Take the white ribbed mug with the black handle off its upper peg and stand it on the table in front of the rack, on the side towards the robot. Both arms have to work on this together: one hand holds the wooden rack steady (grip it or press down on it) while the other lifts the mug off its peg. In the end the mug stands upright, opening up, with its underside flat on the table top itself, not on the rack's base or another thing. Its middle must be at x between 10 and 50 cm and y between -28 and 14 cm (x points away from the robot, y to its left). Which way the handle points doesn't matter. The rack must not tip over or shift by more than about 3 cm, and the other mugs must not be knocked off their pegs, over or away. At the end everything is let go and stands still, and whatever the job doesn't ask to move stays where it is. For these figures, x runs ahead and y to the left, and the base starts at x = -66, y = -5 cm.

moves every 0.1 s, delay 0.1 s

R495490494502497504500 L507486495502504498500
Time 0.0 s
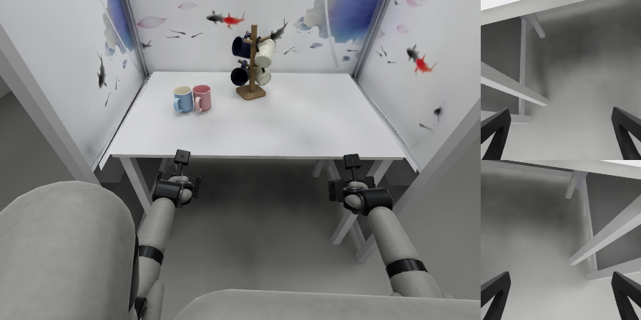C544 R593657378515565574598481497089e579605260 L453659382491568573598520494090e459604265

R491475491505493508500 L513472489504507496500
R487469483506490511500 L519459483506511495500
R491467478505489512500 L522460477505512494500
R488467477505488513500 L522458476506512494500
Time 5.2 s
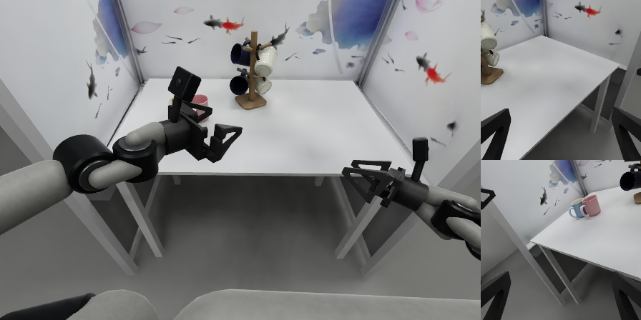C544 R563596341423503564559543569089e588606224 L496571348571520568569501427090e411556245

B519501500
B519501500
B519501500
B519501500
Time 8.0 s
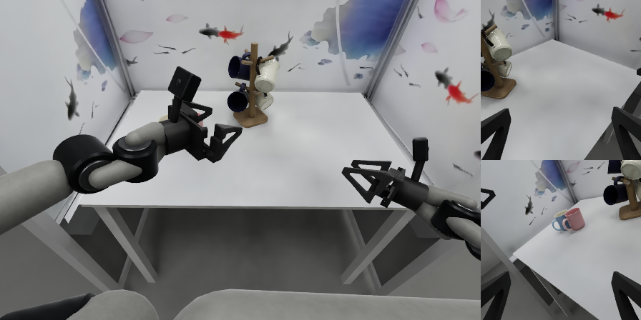C544 R563596341423503564559543569089e588606224 L496571348571520568569501427090e411556245

B518501500
B518501500
B518501500
B519501500
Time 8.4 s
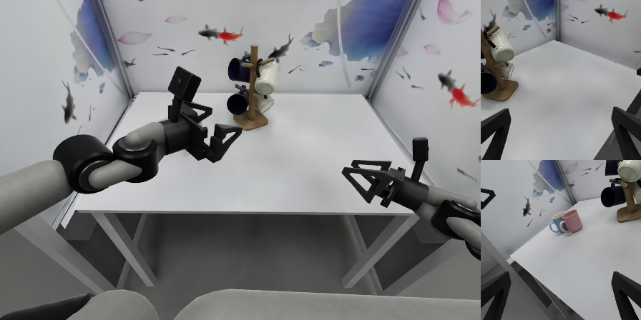C544 R563596341423503564559543569089e588606224 L496571348571520568569501427090e411556245

B519501500
B519501500
B519501500
B519501500
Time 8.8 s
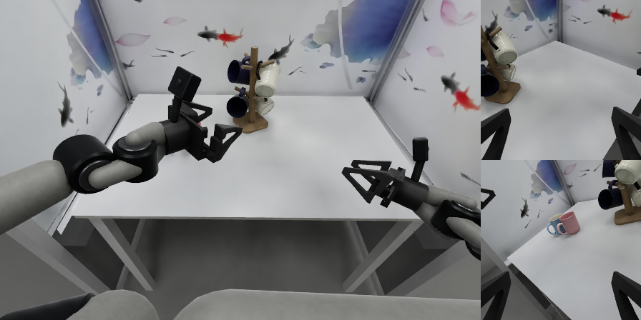C544 R563596341423503564559543569089e588606224 L496571348571520568569501427090e411556245

B519501500
B519501500
B519501500
B519501500
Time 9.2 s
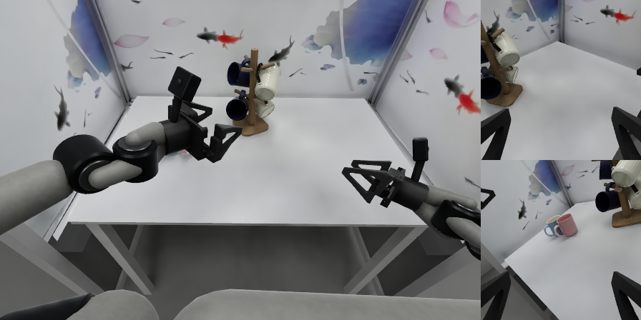C544 R563596341423503564559543569089e588606224 L496571348571520568569501427090e411556245

B519501500
B519501500
B519501501
B519501501
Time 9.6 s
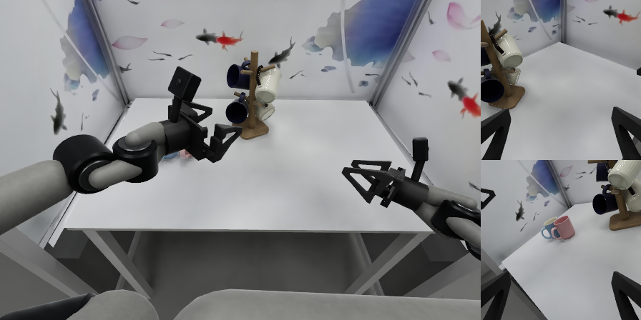C544 R563596341423503564559543569089e588606224 L496571348571520568569501427090e411556245

B519501500
B519501500
B519501500
B519501500
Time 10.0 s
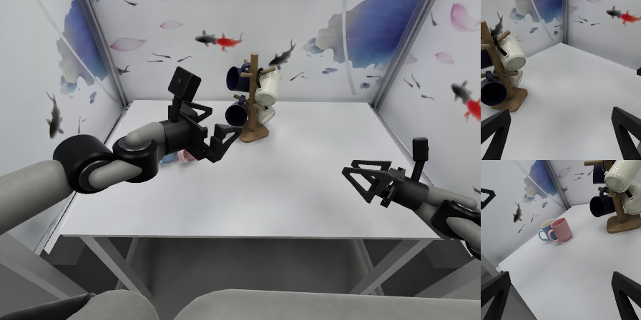C544 R563596341423503564559543569089e588606224 L496571348571520568569501427090e411556245

B519501500
B519502500
B518502500
B518501500
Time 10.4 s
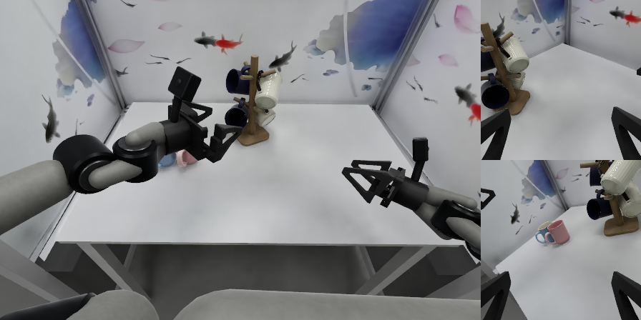C544 R563596341423503564559543569089e588606224 L496571348571520568569501427090e411556245

B518501500
B519501500
B519501500
B519501500
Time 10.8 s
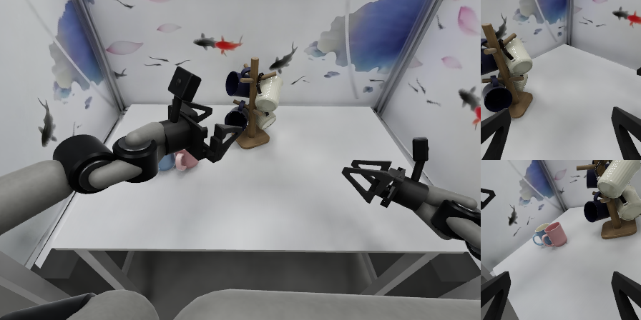C544 R563596341423503564559543569089e588606224 L496571348571520568569501427090e411556245

B519501500
B519501500
B519501500
B519501500
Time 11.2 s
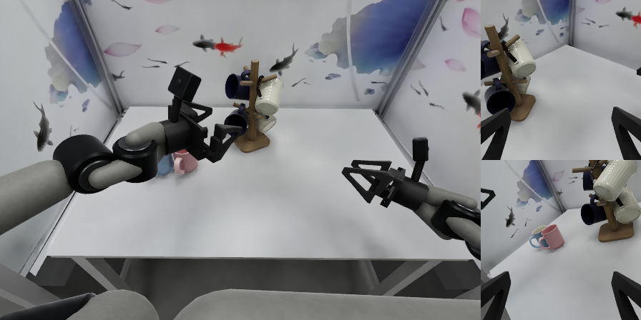C544 R563596341423503564559543569089e588606224 L496571348571520568569501427090e411556245

B519501500
B519501500
B519501500
B519501500
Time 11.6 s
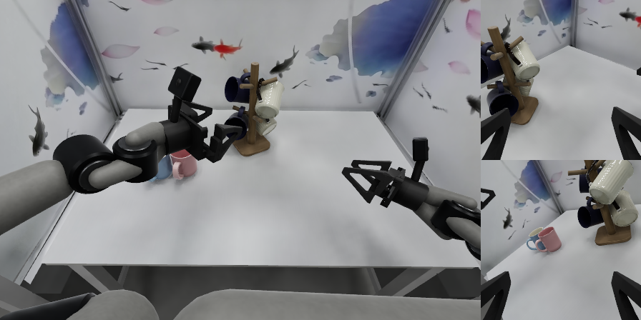C544 R563596341423503564559543569089e588606224 L496571348571520568569501427090e411556245

B519501500
B519501500
B519501500
B519501500
